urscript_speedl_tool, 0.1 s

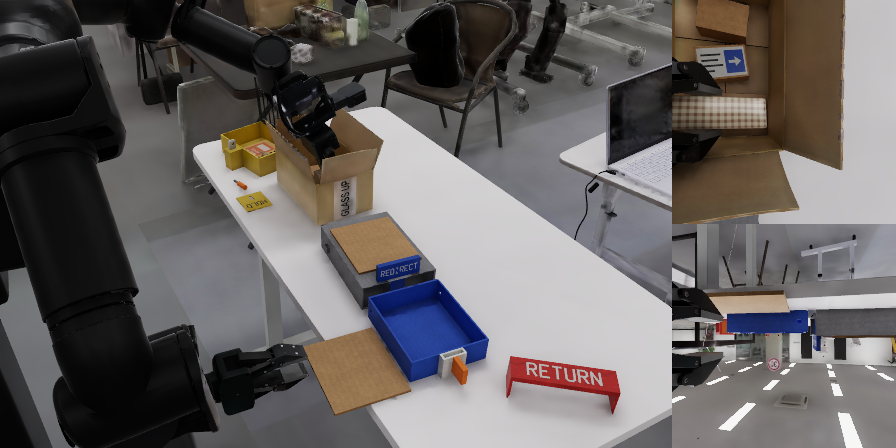R -64 708 669, 93 -1 37, -1 -100 0, 31. L -10 667 1183, 30 94 16, 47 0 -88, 34. Camera 761, 0 56 83, 100 0 0

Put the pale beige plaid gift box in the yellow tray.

speedl(in_tool([0.000, 0.000, 0.000, 0.00, 0.00, 0.00]), a=5) # right
rq_move(183) # right
speedl(in_tool([0.002, -0.004, 0.002, -0.04, 0.02, 0.06]), a=5) # left
rq_move(185) # left
